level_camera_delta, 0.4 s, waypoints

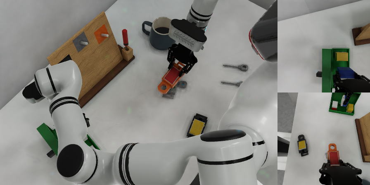R 114 971 637, -22 96 -19, -77 -5 63, 33. L -175 1000 434, 1 100 -2, 77 1 63, 48. Camera 1079, 0 87 50, 100 0 0

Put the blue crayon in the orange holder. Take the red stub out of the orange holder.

R484465638526503493489 L500500500500500500488
